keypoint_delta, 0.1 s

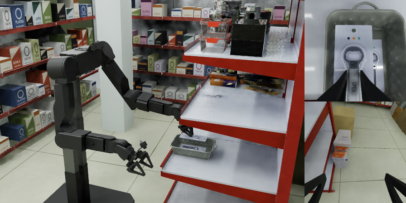R -25 840 1336, 75 54 -38, -36 -15 -92, 99. L 239 859 1767, 49 85 -19, -35 -1 -94, 22. Base. Camera 625, 0 34 94, 100 0 0

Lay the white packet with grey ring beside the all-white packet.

L494496504509497509501497487 B500500500
